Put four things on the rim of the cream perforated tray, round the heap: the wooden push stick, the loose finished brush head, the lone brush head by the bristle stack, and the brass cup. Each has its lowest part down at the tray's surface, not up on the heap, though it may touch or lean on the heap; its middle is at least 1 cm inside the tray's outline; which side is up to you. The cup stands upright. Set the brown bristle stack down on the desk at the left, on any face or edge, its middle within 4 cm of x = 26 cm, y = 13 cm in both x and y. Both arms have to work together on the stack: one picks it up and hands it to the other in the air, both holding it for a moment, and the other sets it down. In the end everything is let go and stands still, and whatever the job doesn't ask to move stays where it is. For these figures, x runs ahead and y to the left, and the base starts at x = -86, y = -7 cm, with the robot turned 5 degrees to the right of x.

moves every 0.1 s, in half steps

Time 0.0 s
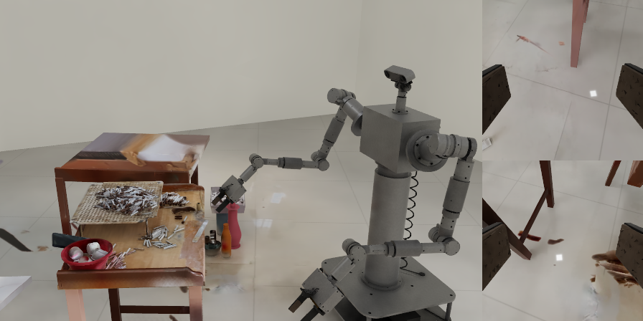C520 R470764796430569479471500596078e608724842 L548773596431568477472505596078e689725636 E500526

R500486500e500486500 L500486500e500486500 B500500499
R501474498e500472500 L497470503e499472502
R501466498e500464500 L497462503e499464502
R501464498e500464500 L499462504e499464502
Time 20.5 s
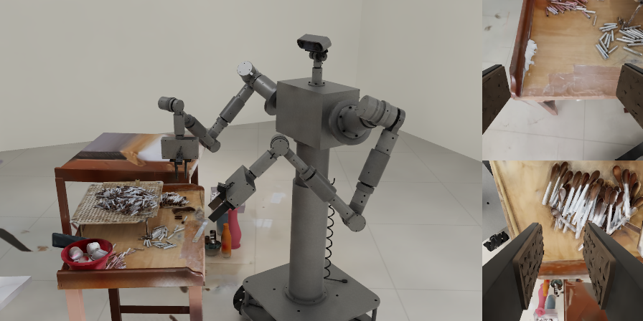C520 R441696723500600501400500498028e470679785 L477677602430571495494501600078e594687608 E500526

R586562508500470500500
R569554508501482498500
R559546507501492498500
R544534505
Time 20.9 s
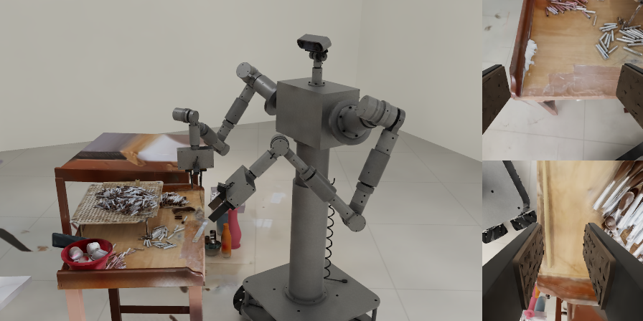C520 R456707724500600501401501486028e480685791 L477677602430571495494501600078e594687608 E500526

R533526503
R515512502
R504502500
hold
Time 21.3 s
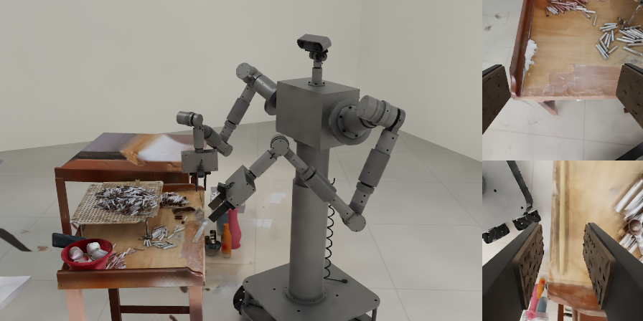C520 R459710725501600501401501485028e483687793 L477677602430571495494501600078e594687608 E500526

hold
R500518500499502502495
R502536501499502502495
R503544502
R502542501
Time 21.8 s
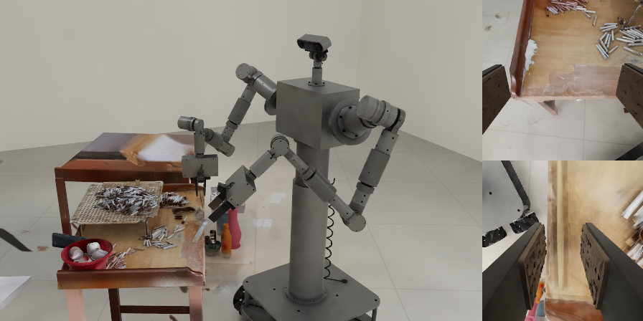C520 R459716724499600500401499486025e486688796 L477677602430571495494501600078e594687608 E500526

R502532501
R499524502
R500512500
hold
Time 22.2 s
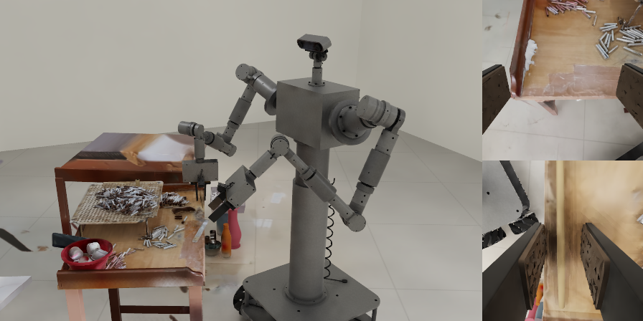C520 R459721725500600500401500487024e487689798 L477677602430571495494501600078e594687608 E500526

hold
hold
R500500500500500500476
R500500500500500500476
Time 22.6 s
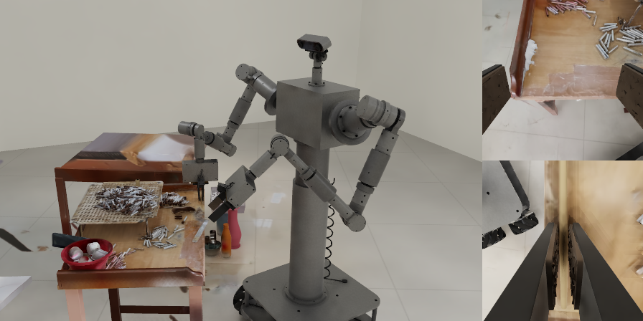C520 R459721725500600500401500487006e487689798 L477677602430571495494501600078e594687608 E500526

R500498500500500500494
hold
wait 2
R498474499
R498450499
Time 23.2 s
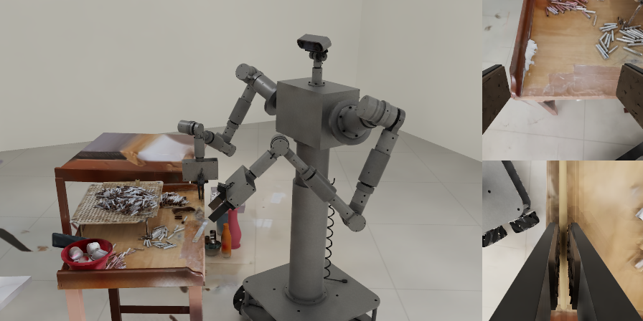C520 R459719725500600501401500487005e487688798 L477677602430571495494501600078e594687608 E500526

R478420499499508502496
R459400499499516502496
R438400496500540500496
R423406497500562500496
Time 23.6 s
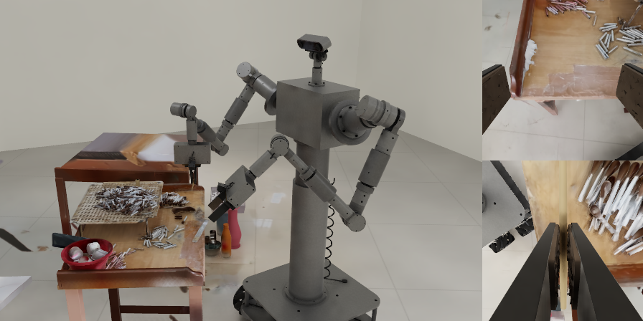C520 R449699724500600500400500509005e477683786 L477677602430571495494501600078e594687608 E500526

R414432496499568502496
R410456496499570502496
R410478499500570500496
R410488499500570500496
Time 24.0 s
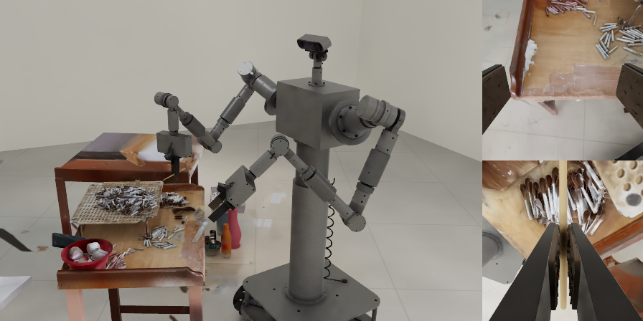C520 R431691724500600501419499558005e470676776 L477677602430571495494501600078e594687608 E500526

R410496499500572500496
R409496498500570500496
R403498499500570500496
R397498498500572500496
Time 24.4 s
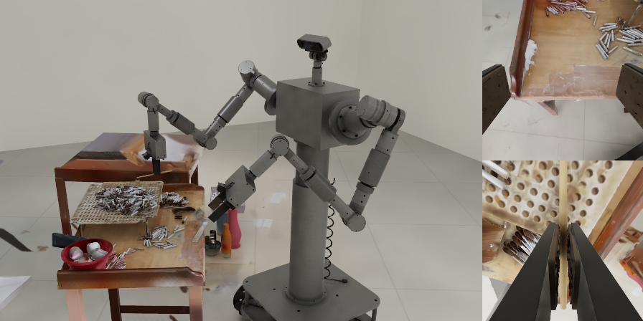C520 R413691724500600501454499589005e465671771 L477677602430571495494501600078e594687608 E500526

R390496498500564500496
R384496497500556500496
R396510499500532500496
R412522500500508500496
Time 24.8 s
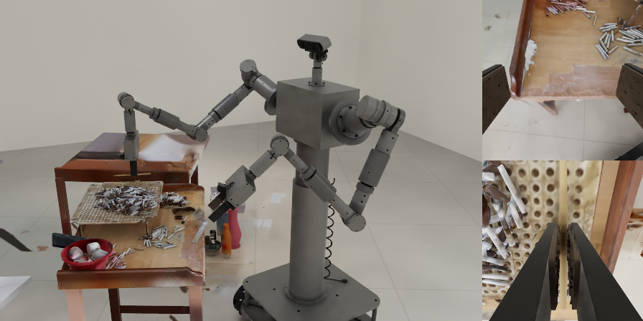C520 R390692723500600501491499600005e456660766 L477677602430571495494501600078e594687608 E500526

R440536500
R462544501
R479538500
R488530500
